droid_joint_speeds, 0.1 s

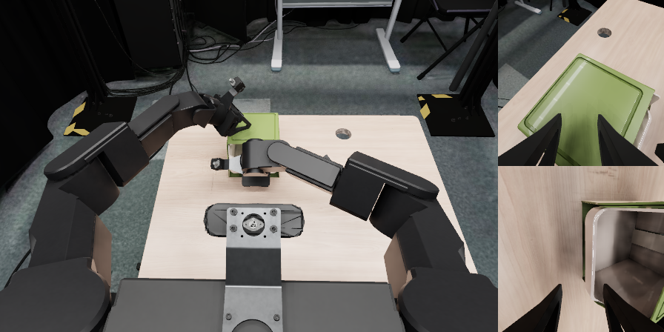R joints -57 12 73 -77 -25 26 76, 515 11 93, 48 0 -88, 88 0 48, 42. L joints 65 -20 -70 51 61 -30 -32, 638 48 154, 42 -65 -64, -84 -54 -1, 37. Camera -94 -10 846, 64 4 -77, 3 -100 -3

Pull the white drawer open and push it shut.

[-0.02, -0.10, 0.07, 0.34, 0.14, 0.05, -0.31, 0.58, -0.02, 0.01, -0.02, -0.04, -0.02, -0.01, 0.05, 0.62]
